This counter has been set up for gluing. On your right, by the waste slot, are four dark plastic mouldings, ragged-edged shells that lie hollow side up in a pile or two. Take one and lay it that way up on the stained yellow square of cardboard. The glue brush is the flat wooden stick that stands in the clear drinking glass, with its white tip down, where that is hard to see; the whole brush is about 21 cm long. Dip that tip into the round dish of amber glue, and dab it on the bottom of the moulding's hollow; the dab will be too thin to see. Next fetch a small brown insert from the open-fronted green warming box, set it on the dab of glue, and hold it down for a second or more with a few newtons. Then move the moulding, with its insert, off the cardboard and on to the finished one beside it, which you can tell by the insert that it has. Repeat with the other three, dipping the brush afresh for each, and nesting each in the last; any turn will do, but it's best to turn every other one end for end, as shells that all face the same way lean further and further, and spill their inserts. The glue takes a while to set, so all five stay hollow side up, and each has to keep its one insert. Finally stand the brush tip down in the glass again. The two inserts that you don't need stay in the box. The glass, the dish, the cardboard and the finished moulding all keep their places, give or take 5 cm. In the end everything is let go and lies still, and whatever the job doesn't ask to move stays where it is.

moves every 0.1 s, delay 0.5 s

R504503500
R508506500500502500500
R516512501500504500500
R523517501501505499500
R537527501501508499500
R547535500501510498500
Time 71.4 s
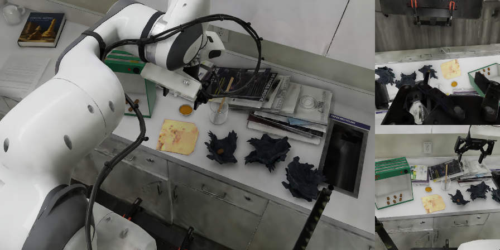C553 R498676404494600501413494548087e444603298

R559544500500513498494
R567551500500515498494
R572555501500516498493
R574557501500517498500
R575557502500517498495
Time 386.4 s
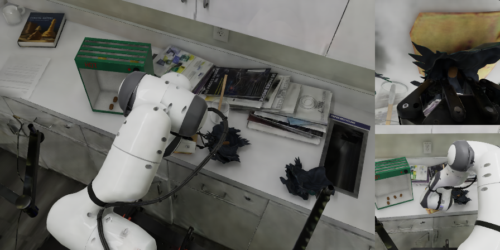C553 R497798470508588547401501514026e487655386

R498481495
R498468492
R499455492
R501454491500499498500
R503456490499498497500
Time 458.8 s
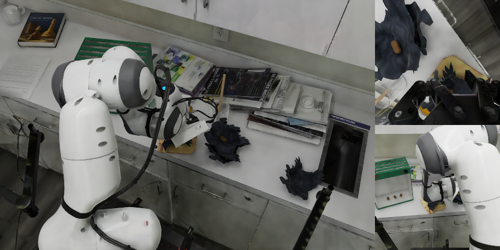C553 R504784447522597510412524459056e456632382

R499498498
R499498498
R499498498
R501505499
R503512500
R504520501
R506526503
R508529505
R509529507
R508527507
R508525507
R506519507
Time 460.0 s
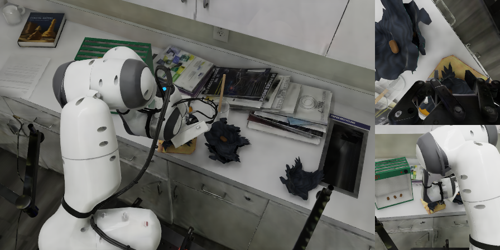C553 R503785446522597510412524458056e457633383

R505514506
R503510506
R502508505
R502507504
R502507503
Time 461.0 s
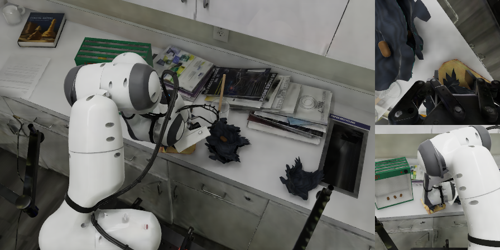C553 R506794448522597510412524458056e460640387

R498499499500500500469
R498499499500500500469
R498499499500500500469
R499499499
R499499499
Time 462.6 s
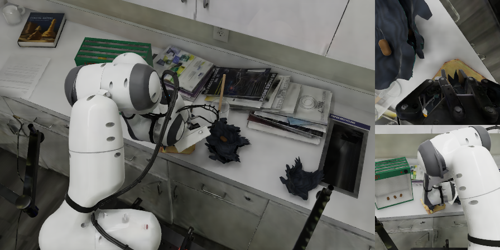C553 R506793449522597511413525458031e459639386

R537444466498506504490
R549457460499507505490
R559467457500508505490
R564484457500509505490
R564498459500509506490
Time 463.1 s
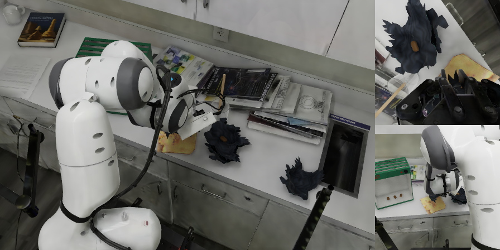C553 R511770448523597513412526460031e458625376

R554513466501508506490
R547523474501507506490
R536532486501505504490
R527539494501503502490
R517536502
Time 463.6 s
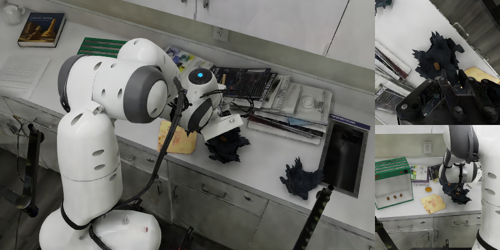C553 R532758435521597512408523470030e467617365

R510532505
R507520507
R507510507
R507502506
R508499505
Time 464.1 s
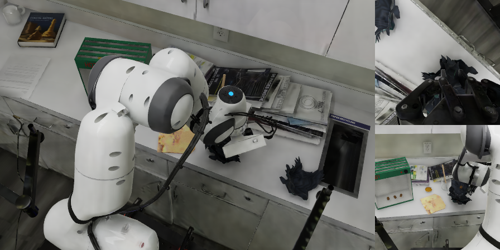C553 R546767424516598511404518477030e479620365

R507499504
R507499503
R505500502
R503501501
R501502501
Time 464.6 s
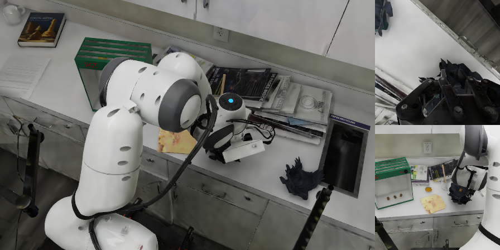C553 R547774425516598511404518477030e482625368

hold
hold
hold
hold
hold
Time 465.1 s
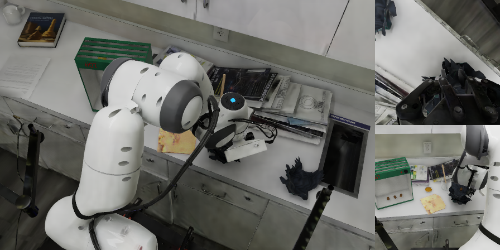C553 R549773425516598512404518478030e483625368

hold
R501506500
R501513501499501500490
R501517501
R501518501
R501516501
R501514501
R502509501
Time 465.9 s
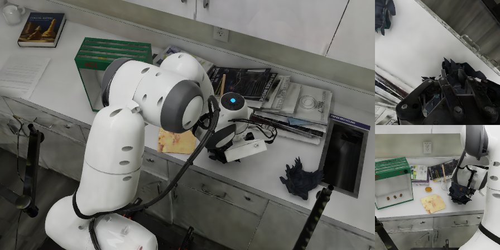C553 R549774426516598512404518477030e484626369

R502505501
R502502501
hold
hold
hold
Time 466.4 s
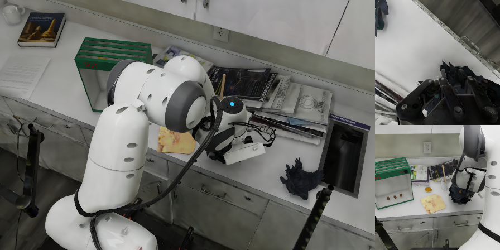C553 R548780425515598510404517477030e485629371

R500500500500500499514
R500500500500500500513
R499500500500500500513
R499500500500500500508
hold
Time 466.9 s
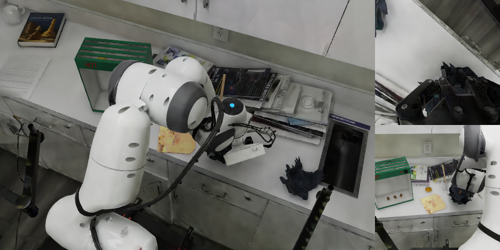C553 R549780425516598511404518478030e486630372

hold
hold
hold
hold
hold
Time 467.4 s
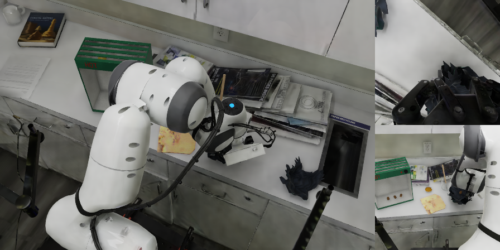C553 R549780426516598511404518478044e486630372

hold
R498492498
R497483497
R499472496
R500462494
R510463492499503503500
R518468490499505506500
R537476489500508508500
R553482491501510510500
R570488494502511512500
R580494498503512513500
R585503502504512513500
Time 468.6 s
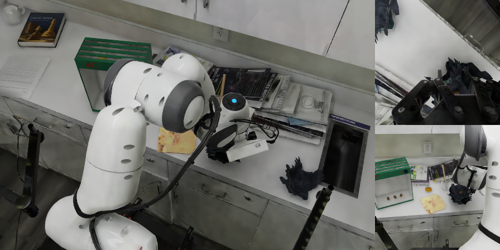C553 R552773426517598512404519479044e485627369

R587512505505511513500
R585520508505511512508
R584524510505510511508
R573527511505509510510
R564529513505509510500
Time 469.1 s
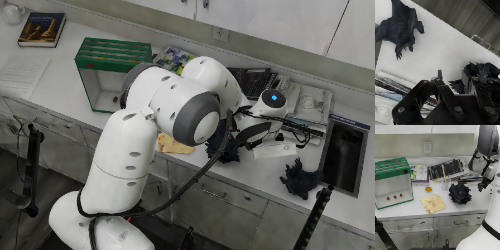C553 R573766422508599513401509495044e494629364

R545534515503506508500
R532539517501504505500
R517536517500502503500
R507531516
R502519512
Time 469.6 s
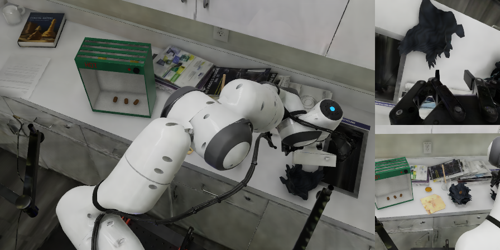C553 R603770420498598520401496510054e512647362

R501508507
R501501503
R500498502
R499498500
R498500499499501503500
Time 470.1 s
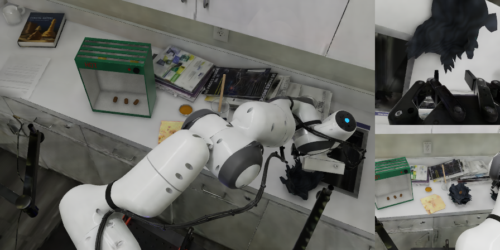C553 R613783423495597523401492514056e520665362

R499501498
R499502498
hold
hold
hold
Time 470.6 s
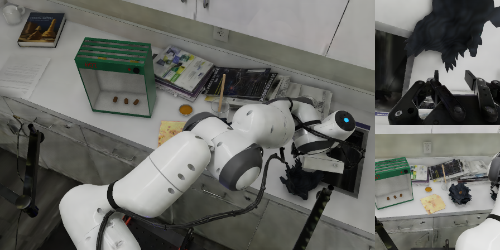C553 R613784425495597523401491514056e521668362

hold
hold
R499506501
R499513502
R498520504
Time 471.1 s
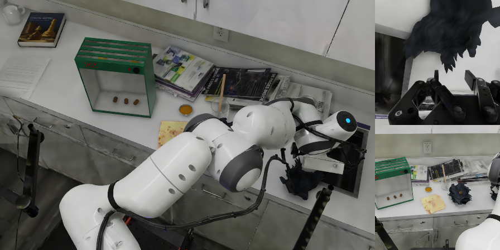C553 R613784425493597523402489515056e521670362

R498525506498499500500
R499525507
R500523508
R501519507
R501516506
R501510505
R502505504
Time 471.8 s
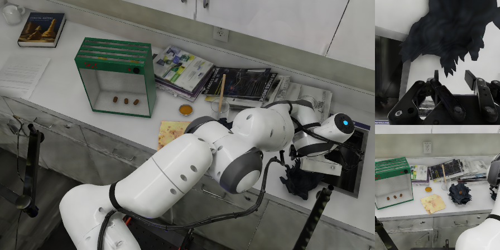C553 R612789425492597522402489515056e521673362

R501502503
R501500502
R500500501500500499460
R500500501500500499460
R500500501500500500460
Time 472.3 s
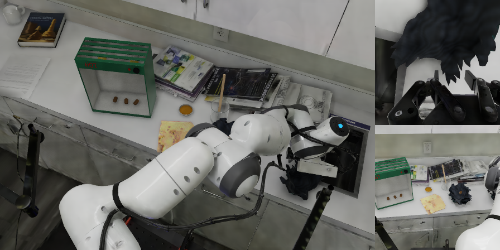C553 R612796427492597521402489514056e521680363

R500500501500500500460
R500500501500500500466
R500500501500500500467
R500500501501500500468
R500500501501500500469
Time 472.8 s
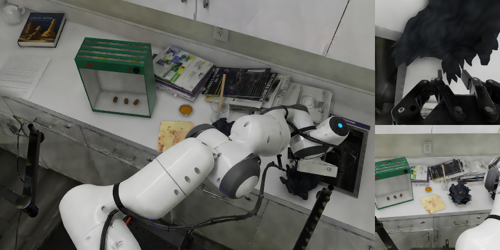C553 R612796427493597521402489514039e522681363

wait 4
R500493500
R500485500
R500475500
R500466499
R498465497
R495468495
R492478493
R490486492
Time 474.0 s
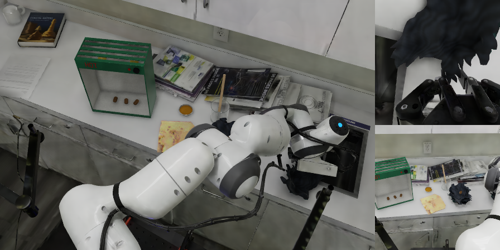C553 R612795428493597521402490514031e521680363

R489492492498500502490
R489494492498500502490
R490494492
R491494493
R493497493
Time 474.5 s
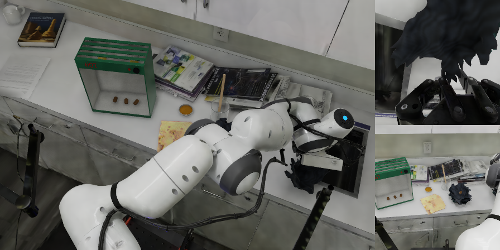C553 R615786429495597523401491515031e521675363

R494501494
R497504495
R499504496
R502503498
R503501500
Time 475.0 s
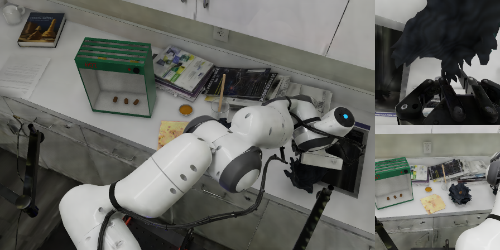C553 R613784429494597523402490515031e521672363

R504500501
R503500502
R503500502
R503500502
R503500502
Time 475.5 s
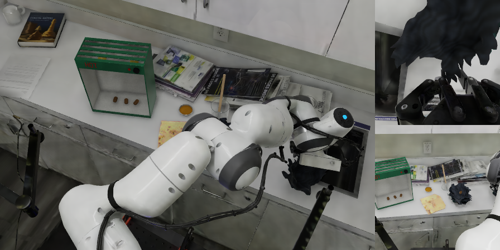C553 R611785427492597521402489515031e520670363

R503500502
R503501502
R502501502
R502502501
R501502501
R501503501
R501503501
R499494501
R497486502
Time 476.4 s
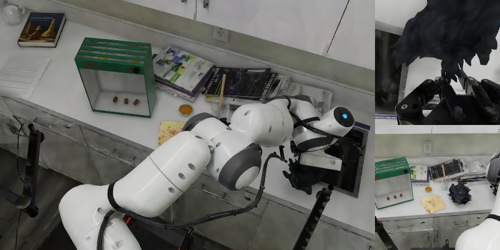C553 R612784427493597521402490515031e520669363

R486477507
R474470510
R456460515
R440454517499502502490
R426449519499504502490
R417447518499505503490
R410451516498506503490
R407455514498506503490
R406464513498506502490
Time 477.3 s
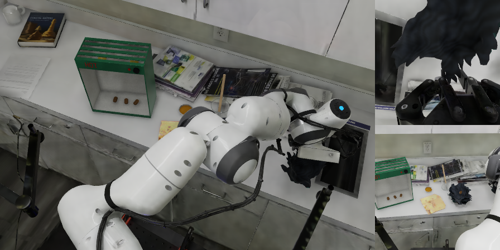C553 R608778433495597522401492512031e517663365

R406470513498506502490
R406476513499506501490
R408479514499506501490
R409481515499506501490
R410481516499506501490
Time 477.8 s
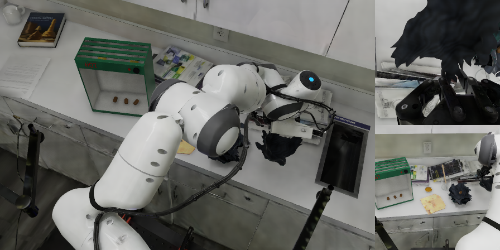C553 R582762447494597522401491514031e503643369

R411483517499506501490
R412486517499505501490
R414495518499505501490
R415502518499505501490
R419512518499505500490
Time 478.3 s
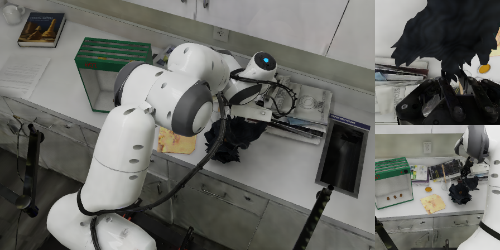C553 R550755460494597522402490517031e487630371

R422519519499505500490
R432525517499505500490
R443530516499505500490
R461535511499505500490e494518517
R475539508499504500490e500522518
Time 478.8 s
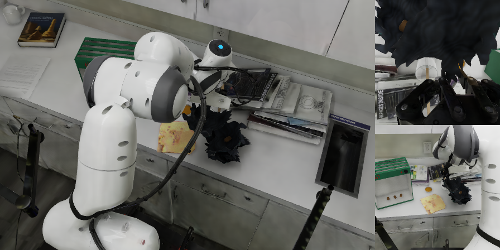C553 R518754472494597522403489520031e474626373

R488534505499504500490
R496528505500503501490
R499516505500503501490
R499507505500503502490
R499501504500503502490
